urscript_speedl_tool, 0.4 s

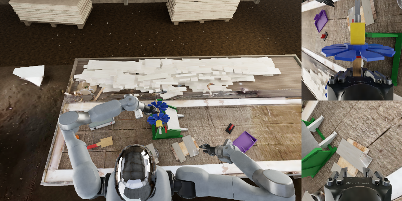R 401 1263 397, -31 88 36, 70 46 -54, 41. L 71 1126 621, 65 74 18, -73 67 -10, 22. Camera 1412, 1 84 55, 100 -2 0

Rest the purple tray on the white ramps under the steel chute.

speedl(in_tool([0.077, 0.092, -0.012, -0.25, 0.21, 0.08]), a=5) # right
rq_move(154) # right
speedl(in_tool([-0.005, 0.018, 0.091, -0.08, 0.09, -0.07]), a=5) # left
rq_move(255) # left
